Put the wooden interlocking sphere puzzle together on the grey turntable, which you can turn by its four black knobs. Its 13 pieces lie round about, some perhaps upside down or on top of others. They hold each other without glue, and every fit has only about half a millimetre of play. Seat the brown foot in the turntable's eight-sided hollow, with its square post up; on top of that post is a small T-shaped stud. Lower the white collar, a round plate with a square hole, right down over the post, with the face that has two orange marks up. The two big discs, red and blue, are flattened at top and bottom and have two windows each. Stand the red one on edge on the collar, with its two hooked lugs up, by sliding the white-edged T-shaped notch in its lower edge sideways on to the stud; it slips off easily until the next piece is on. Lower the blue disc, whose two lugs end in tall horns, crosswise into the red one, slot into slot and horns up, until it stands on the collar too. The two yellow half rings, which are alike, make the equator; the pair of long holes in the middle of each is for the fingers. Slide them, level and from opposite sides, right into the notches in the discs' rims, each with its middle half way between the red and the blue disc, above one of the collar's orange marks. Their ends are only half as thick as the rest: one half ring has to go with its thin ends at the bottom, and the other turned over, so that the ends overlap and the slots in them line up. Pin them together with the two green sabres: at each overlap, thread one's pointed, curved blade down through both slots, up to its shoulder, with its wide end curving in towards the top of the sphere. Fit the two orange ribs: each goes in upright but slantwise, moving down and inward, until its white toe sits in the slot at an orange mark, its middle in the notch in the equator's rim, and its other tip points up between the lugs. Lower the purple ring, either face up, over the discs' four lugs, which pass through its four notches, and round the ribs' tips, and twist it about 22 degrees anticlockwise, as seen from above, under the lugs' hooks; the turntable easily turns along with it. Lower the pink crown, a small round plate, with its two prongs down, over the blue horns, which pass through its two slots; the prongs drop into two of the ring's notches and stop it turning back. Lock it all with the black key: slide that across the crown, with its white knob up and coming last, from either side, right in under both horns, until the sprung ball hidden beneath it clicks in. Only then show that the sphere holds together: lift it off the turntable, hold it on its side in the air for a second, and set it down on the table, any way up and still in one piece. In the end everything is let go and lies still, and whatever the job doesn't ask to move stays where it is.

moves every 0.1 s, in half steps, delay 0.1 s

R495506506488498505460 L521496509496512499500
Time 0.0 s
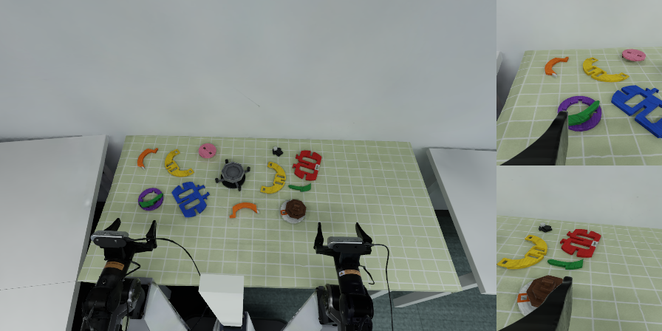C556 R571696330506526596599490497093 L425698332506527596600501493100

R491512511477496509460 L544494519490522497500
R481520520459494518460 L577490535484538494500
R474526528448494522470 L602482546482546493500
R464536540437496523483 L622476557485548496500
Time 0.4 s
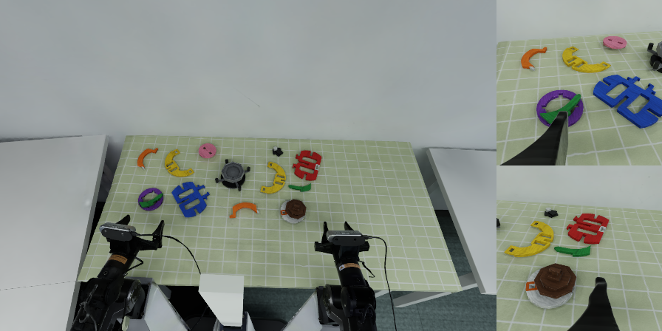C556 R569699333501544590600496501041 L435699336523538590597498475100

R455544548431498523494 L634474564490546497500
R446556562428506518500 L638474568498538496500
R443564569427512510500 L643474569505530497500
R443566575439522501500 L634474567513522497500
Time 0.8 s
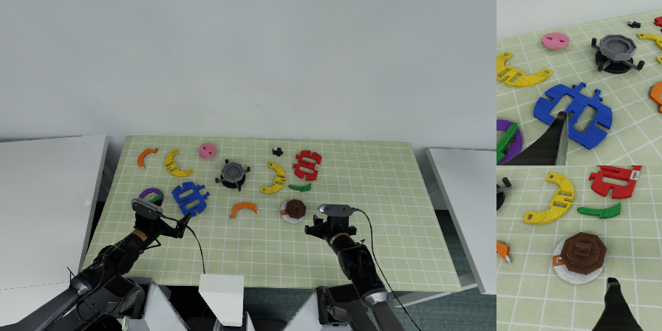C556 R558708344494579560600509498036 L460697347547543577586496450100

R442568576449524496500 L624474567517514498500
R451560566464528493500 L603478557518506497500
R461552553474526491500 L590482548519502495500
R474534538485522490500 L566484536517500496500
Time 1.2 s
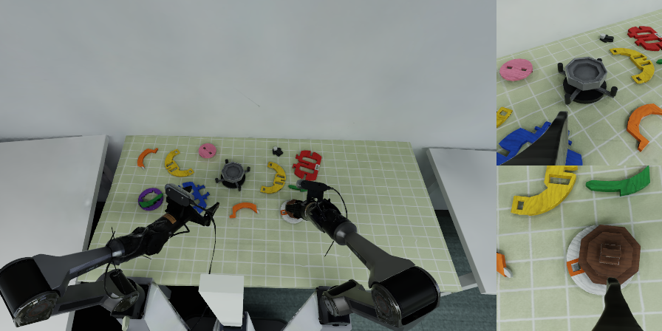C556 R550718353503590543599505484036 L476696354551539577583500445100

R485526527491518492500 L551484529515498497500
R496516515495510493500 L529488519510498498500
R501508506497504495500 L515490513507498498500
R504504501 L506492508
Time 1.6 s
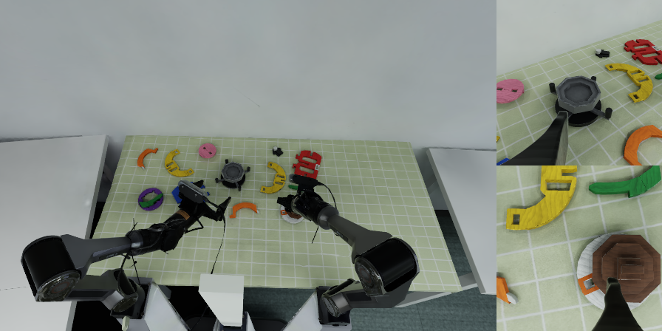C556 R548721357508592539597502476036 L481696358551534579584502445100

R504504501 L506494505
R504504501 L506494505
R504504501 L506494505
L505494504
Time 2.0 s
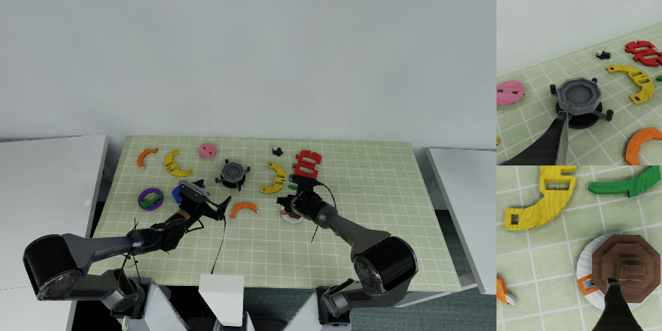C556 R548721357509592539597501476036 L482695358551534579584502445100

L504496501
hold
hold
hold
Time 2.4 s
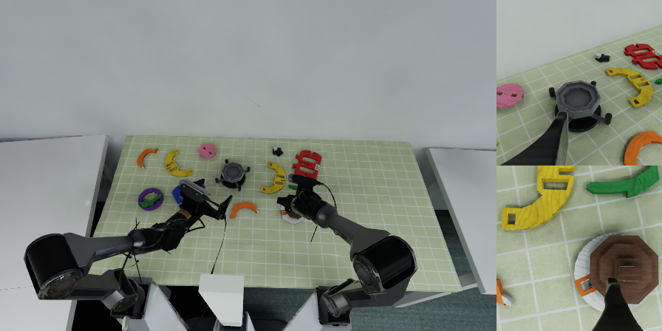C556 R548721357509592539597500476036 L482695358551533579584502445100

hold
R502516507
R506532515502502501500
R505538519
R504536517
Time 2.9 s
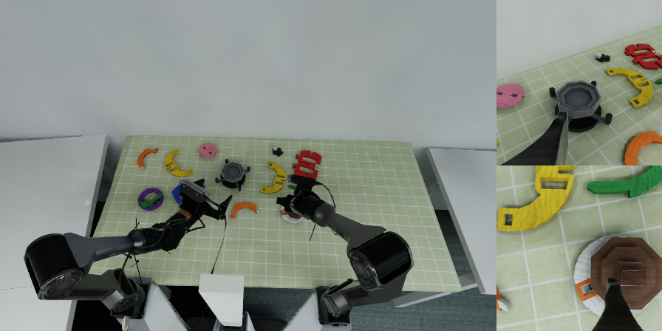C556 R548724359510592539597500476036 L482695358551533579584502445100

R505532512
R507532511
R505522507
R503512503
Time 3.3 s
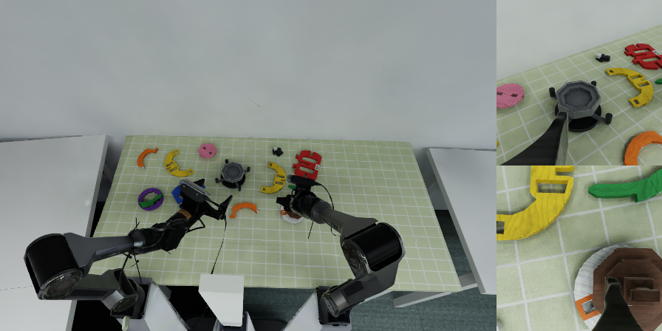C556 R549729361510591539597500476036 L482695358551533579584502445100

R501506498
R503504497
R503504497
R503504497
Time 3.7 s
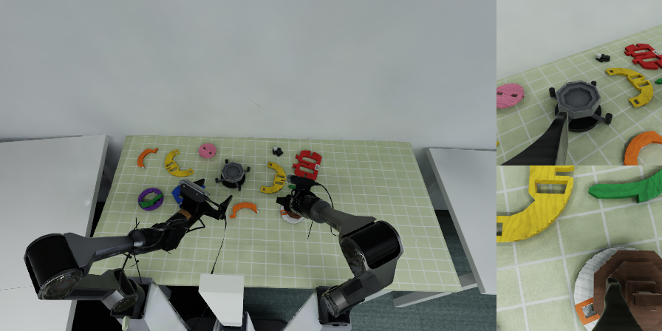C556 R549729361509591539597500476036 L482695358551533579584502445100

R503504497
hold
hold
hold
